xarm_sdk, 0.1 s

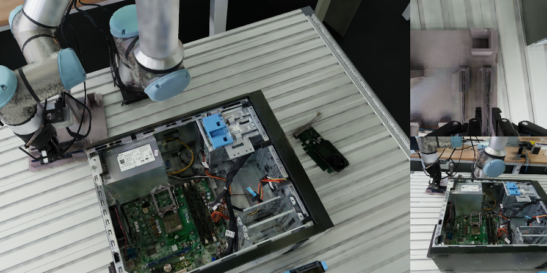R 186 -294 44, 0 0 -100, 99 -13 0, 17. Camera 686 -74 887, -42 17 -89, 37 93 0
arm.set_servo_cartesian([185.6, -293.6, 44.2, 179.9, -0.2, 82.4])
arm.set_gripper_position(170)

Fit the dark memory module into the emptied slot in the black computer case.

arm.set_servo_cartesian([158.8, -293.2, 61.3, 179.9, 0.0, 82.4])
arm.set_gripper_position(168)
